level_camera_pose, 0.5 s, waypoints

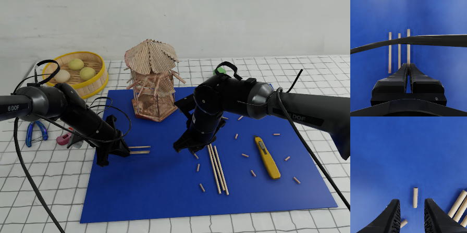R 52 484 320, -9 99 11, 82 1 57, 19. L -139 503 316, 45 89 1, 5 -1 -100, 3. Camera 535, 0 75 66, 100 0 0
R513621330491599511582501557019 L465626329545589501505499400003

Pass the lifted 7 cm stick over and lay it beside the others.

R514623330493599510585500552020 L465628329546589501506498400000
